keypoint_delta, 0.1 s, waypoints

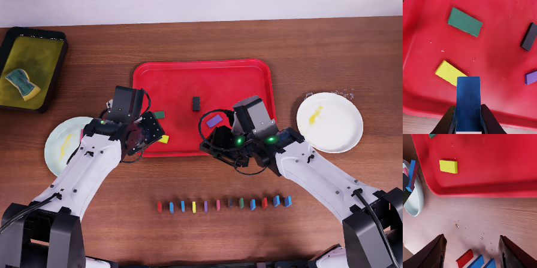R 21 798 269, -65 75 16, 73 67 -17, 41. L -121 811 321, 25 89 37, 82 -40 40, 19. Camera 902, 0 93 36, 100 0 0

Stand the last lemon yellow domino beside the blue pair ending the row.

R475495515500500496496492529 L482494477507502489525501483
